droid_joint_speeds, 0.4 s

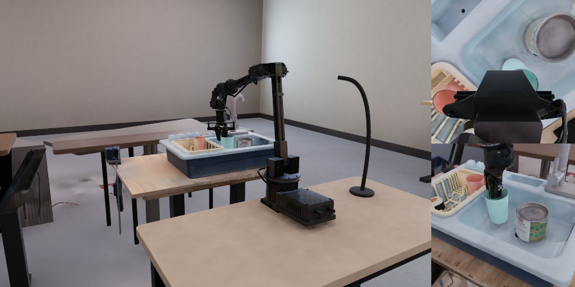R joints 4 8 7 -4 75 46, 331 13 76, -4 -5 -100, -66 -75 6, 6. Camera -678 559 326, 86 -45 -23, -46 -89 0

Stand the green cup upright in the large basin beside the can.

[0.00, 0.02, 0.04, 0.00, -0.07, 0.01, 1.00]
